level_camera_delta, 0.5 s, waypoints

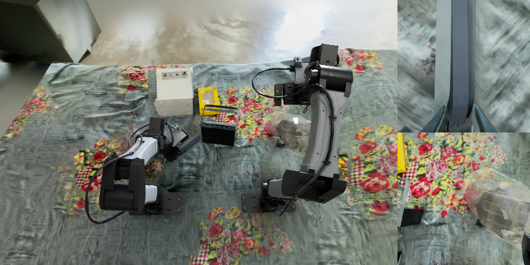R 292 600 466, -1 88 48, 100 1 -1, 98. L -111 896 414, 39 88 25, 69 -10 -72, 22. Camera 918, -2 87 49, 100 2 0

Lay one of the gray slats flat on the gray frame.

R500500500 L500508498498500500499
